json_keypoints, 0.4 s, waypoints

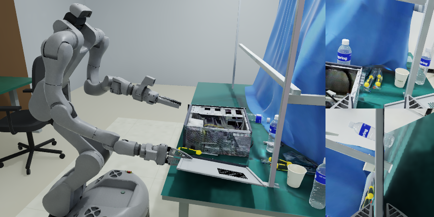R 613 -235 70, 99 -3 -10, -10 -38 -92, 12. L 532 -71 287, 97 -8 -24, -4 -99 15, 58. Base. Camera 662 -1264 703, -16 93 -34, 99 17 0
{"right": {"points": [493.6, -231.5, 81.7, 614.7, -229.2, 84.4, 611.3, -241.4, 55.0]}, "left": {"points": [416.2, -61.6, 316.0, 530.6, -109.3, 292.8, 533.7, -32.3, 280.9]}, "base": [0.0, 0.0, 0.000]}

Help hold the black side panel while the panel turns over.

{"right": {"points": [490.1, -237.3, 66.7, 610.4, -241.1, 61.6, 607.8, -243.2, 41.9]}, "left": {"points": [415.5, -62.2, 315.5, 529.8, -110.9, 292.2, 533.0, -32.1, 279.7]}}
